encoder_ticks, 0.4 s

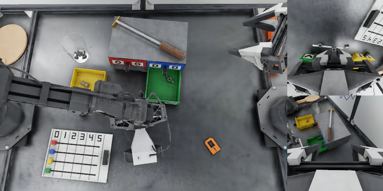R joints -29 -49 47 -3 40 2, 141 -220 265, 40 68 -62, 87 -50 1, 76. L joints -4 25 1 6 66 75, -11 23 39, 10 4 -99, -15 99 3, 18. Camera -127 -1 688, 29 1 -96, 0 -100 -1
1715,1489,2587,2018,2499,2071,76,2001,2337,2061,2117,2799,2900,18

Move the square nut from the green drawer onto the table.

1715,1489,2587,2018,2499,2071,76,1997,2345,2085,2116,2761,2893,0
